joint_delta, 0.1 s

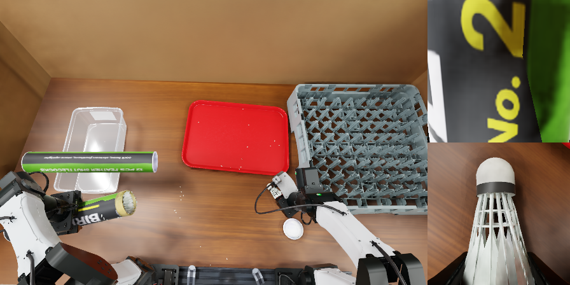R joints 6 83 34 -27 -8 -28, 249 -196 26, 22 17 -96, 58 -81 -1, 42. L joints 54 90 69 -72 2 -48, 162 449 134, 0 -7 -100, 98 19 -2, 68. Camera 75 54 891, 41 0 -91, 3 -100 1

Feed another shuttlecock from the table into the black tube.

R521456587400508495495 L500500500500500500459
